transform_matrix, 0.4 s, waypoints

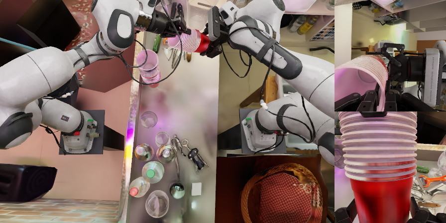R 286 -137 320, 1 58 -82, 100 -1 1, 83. L 281 -69 433, 3 -82 -57, 0 -57 82, 11. Camera -196 2 1264, 20 1 -98, -1 -100 -1
right matrix: 0.003 1.000 0.009 0.286 0.817 -0.007 0.577 -0.137 0.577 0.006 -0.817 0.320; gripper: 0.083
left matrix: 1.000 -0.002 0.030 0.281 0.023 -0.568 -0.823 -0.069 0.018 0.823 -0.567 0.433; gripper: 0.011

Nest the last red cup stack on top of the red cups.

right matrix: -0.004 1.000 0.002 0.282 0.817 0.002 0.576 -0.167 0.576 0.004 -0.817 0.363; gripper: 0.090
left matrix: 1.000 -0.002 0.027 0.279 0.021 -0.571 -0.820 -0.045 0.017 0.821 -0.571 0.452; gripper: 0.000
